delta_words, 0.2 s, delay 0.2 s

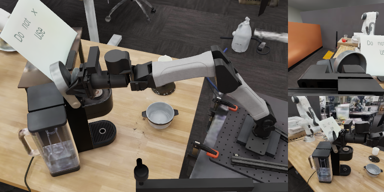R -241 687 647, -99 10 0, 0 -2 100, 6. Camera 1050, 0 74 67, 100 0 0

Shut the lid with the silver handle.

R right 39 down 7 away 15 tipnear 1 tipleft 9 close 6
